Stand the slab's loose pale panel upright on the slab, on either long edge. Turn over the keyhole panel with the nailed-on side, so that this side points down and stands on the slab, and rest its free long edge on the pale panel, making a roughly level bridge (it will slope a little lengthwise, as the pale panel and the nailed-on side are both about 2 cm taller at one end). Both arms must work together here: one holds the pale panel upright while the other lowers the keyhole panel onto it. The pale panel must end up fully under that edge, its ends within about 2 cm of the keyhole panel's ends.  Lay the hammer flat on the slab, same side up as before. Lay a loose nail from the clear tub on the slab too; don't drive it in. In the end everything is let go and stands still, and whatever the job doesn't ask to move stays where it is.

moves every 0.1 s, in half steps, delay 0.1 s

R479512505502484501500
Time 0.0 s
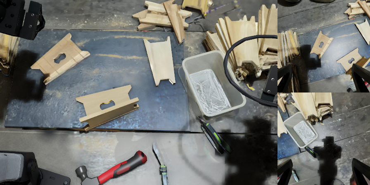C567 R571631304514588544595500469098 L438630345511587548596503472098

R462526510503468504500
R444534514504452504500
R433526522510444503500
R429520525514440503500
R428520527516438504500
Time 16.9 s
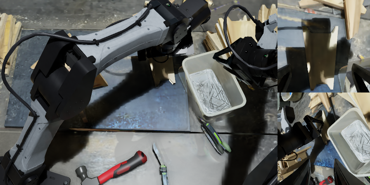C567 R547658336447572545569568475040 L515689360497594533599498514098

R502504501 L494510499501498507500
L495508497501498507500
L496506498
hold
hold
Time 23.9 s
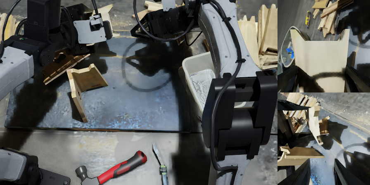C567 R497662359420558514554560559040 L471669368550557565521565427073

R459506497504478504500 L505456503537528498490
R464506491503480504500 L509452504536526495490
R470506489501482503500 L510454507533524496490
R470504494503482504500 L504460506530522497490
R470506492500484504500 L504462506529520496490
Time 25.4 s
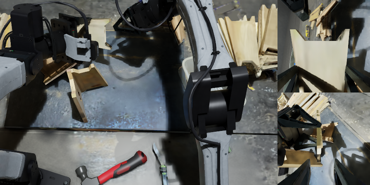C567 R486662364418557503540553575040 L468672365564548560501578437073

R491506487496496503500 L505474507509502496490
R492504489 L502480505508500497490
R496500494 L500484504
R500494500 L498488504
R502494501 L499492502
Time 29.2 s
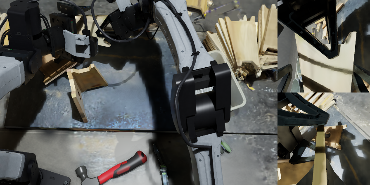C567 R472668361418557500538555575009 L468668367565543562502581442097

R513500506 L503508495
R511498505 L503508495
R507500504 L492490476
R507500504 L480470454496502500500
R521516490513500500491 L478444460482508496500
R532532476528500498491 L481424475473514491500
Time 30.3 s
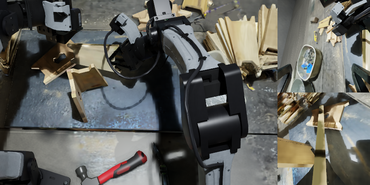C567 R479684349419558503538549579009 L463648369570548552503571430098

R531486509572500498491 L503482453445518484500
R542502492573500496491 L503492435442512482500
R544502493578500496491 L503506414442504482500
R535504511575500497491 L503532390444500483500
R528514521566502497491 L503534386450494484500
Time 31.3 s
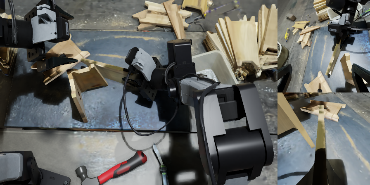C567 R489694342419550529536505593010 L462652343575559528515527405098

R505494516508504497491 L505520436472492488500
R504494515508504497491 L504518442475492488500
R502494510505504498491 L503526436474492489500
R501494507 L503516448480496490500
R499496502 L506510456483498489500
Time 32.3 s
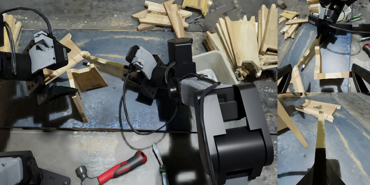C567 R490694344420550533538500592010 L461658329575561526524511404098

R499496497 L506510465485498490500
R498496499 L506510465485498490500
R498496499 L506506470488500492500
R498496499 L507504477490502493500
R498496499 L507502481491502491500
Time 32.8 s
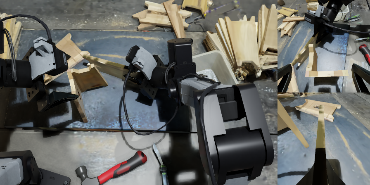C567 R490694344420551533538500592010 L461659326575561525526507404098

R498496499 L506502483491502491500
R498496499 L506502483493502492500
R500496500 L506502483493502492500
R500496500 L505502485494502495500
R500496500 L505500489496502496500
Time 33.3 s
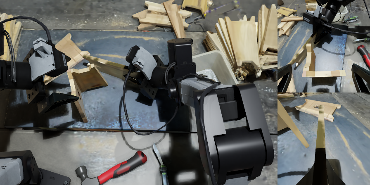C567 R490694344420551533539501592010 L461660325576560524527504404098

R498496499 L504498493
R500496500
R500496500
R500496500
hold
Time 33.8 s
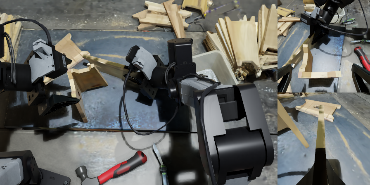C567 R490694344420551533539500592010 L462660324578559522526502404098

hold
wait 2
R498504499 L499524506
R498506499 L497544510501498498500
R500508500 L497554514
R500510500 L497538519504498497500
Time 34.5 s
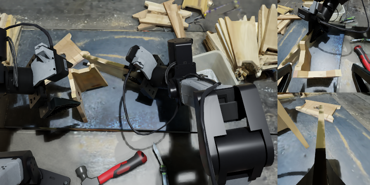C567 R490693344420550533539500592010 L462664323578559521526500404098

R500510500 L498526521506500496500
R500508500 L500522518506500496500
R499508502 L500524513
R499508502 L500520509
R499508502 L499516511
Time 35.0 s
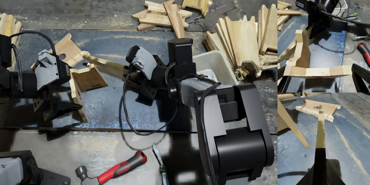C567 R490693344420550533538500592010 L462671324578558522527500404098

R500508500 L499516511
R500510500 L500518509
R499510497 L500518509
R499510497 L500512509
R499510497 L500504509
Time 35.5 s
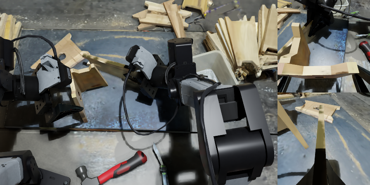C567 R490693344420550534539499592010 L462674324578558522527500404098

R501508498 L500500509
R501504498 L501500507
L501500507
L501500507
L500500504
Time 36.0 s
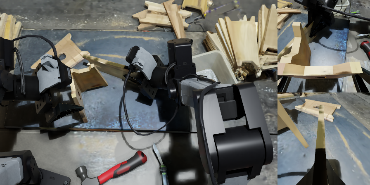C567 R490694344420550533538500592010 L462674324578558523527501404098

hold
hold
hold
L500500500500500500468
L500500500500500500468
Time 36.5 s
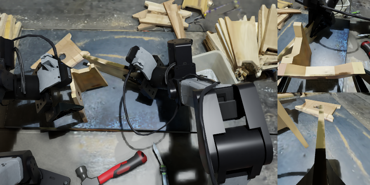C567 R490694344420550533538500592010 L462674325579557523527501404091

L500500500500500500483
L500500500500500500484
L499500502500500500484
L499500502500500500484
L500464500
L500430500
L500432500466474492490
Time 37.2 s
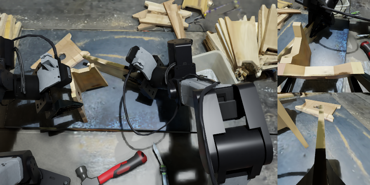C567 R490694344420550533538500592010 L462673325579557522527500404082

L500452500435450483490
L501482489402430473490
L500494491385420470490
L500492496380414467490
L499492497378412466490
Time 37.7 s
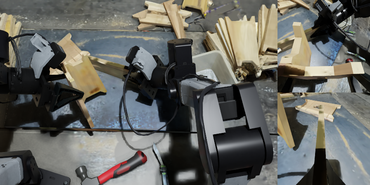C567 R489694344420550533538500592010 L462667325578558522552458425082

L500492500378410466490
L500492500378410466490
L500492500376410467490
L500492500378410466490
L500490500377410468490
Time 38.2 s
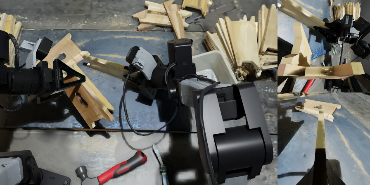C567 R489694344420550533538500592010 L462667324578559521557419515082

L500492500376408467490
L500490500376408467490
L499490502377408468490
L488508516402442487490
L477524533427478504490
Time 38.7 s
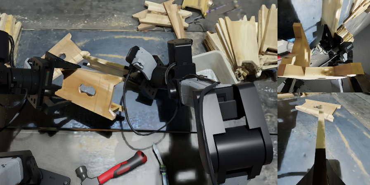C567 R489694344420550533538500592010 L462667324579558519520446581082

L467538544445508515490
L461552543457524523490
L459550529466534528490
L460542522469540527490
L470542525467540526490
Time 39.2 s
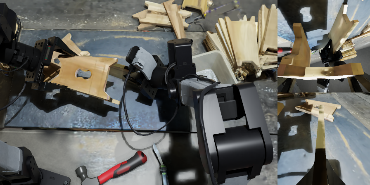C567 R489694344420550533538500592010 L456676337575566496526477594082

L480542526465538525490
L502528523471528519490
L520512514477520515490
L524500505481512511490
L516496495482508509490
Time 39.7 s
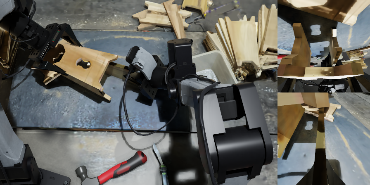C567 R489694344420550533538500592010 L456683349566571477543489590082

L514502485482502509490
L514510476480500508490
L518512473482500509490
L517514475483500507490
L514516476485500508490
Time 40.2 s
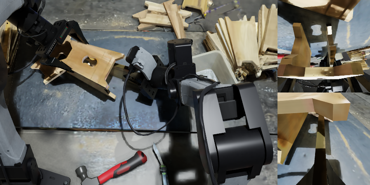C567 R489694344420550533538500592010 L460684350565572474545491589082

L513514478486500506490
L515516479486500506490
L514514480487500504490
L510510480487500504490
L505508480487498504490
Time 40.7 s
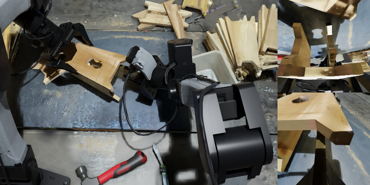C567 R489694344420550533538500592010 L462685349564572474546492589082

L502508479487498504490
L502506479487500504490
L502504479487500504490
L501502480487500504490
L501502480487500504490
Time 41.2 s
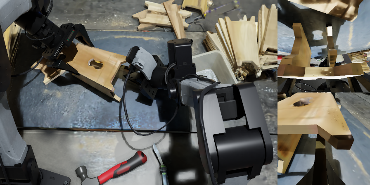C567 R489694344420550533538500592010 L463686349564572474545492589082

L500502482489500504490
L498502486492500503490
L497502492495500502490
L496502494
L496502498
